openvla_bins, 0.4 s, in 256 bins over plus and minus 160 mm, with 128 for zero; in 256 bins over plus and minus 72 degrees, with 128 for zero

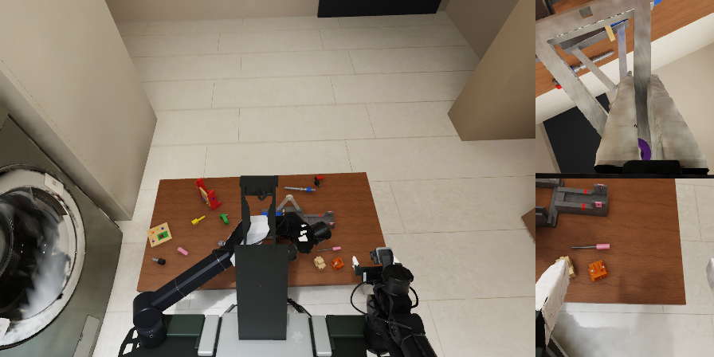R 323 246 919, 2 -41 91, 99 -11 -7, 101. L 66 182 1121, -27 -10 96, -91 -28 -29, 12. Camera 1455, -2 -57 -82

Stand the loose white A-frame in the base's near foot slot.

128 128 128 128 128 128 255 132 122 134 131 131 122 0
